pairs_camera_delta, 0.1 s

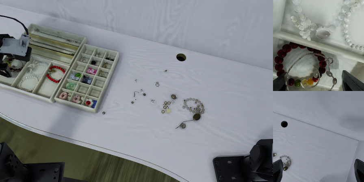R 362 -165 393, -4 0 100, 100 -4 4, 98. L -421 -87 635, -2 47 88, 8 88 -47, 74. Camera 567, 3 -46 -89

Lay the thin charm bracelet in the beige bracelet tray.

R: position x=+0 y=+0 z=+0 | L: position x=-2 y=-3 z=-2 rotation rx=+0.4 ry=-0.6 rz=+0.3 grip=-1
